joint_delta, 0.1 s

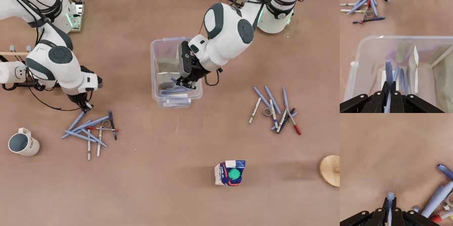R joints -28 26 46 -139 -60 151 -74, 456 -347 27, 14 -8 -99, 59 81 1, 8. L joints -85 15 38 -130 -69 150 97, 396 64 158, 1 -53 -85, -100 -5 2, 8. Camera 860 38 1059, -35 -1 -94, 1 100 -2

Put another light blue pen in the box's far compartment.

R326362705444746476319492 L518540482499444515555492
